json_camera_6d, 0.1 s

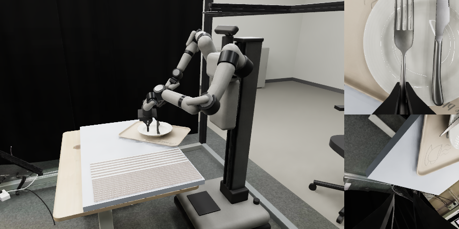R -89 -62 1676, -49 87 7, -34 -11 -93, 24. L -138 56 1410, -3 72 69, 99 -6 10, 7. Camera 627, 0 -94 -34
{"right": {"position": [-0.089, -0.062, 1.676], "rotation": [0.801, 0.487, -0.349, -0.338, -0.113, -0.934], "gripper": 0.024}, "left": {"position": [-0.138, 0.056, 1.410], "rotation": [-0.113, -0.689, 0.716, 0.993, -0.058, 0.101], "gripper": 0.007}}

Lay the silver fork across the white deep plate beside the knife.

{"right": {"position": [-0.089, -0.062, 1.676], "rotation": [0.800, 0.488, -0.349, -0.339, -0.113, -0.934], "gripper": 0.024}, "left": {"position": [-0.128, 0.040, 1.460], "rotation": [-0.082, -0.701, 0.708, 0.996, -0.036, 0.080], "gripper": 0.000}}
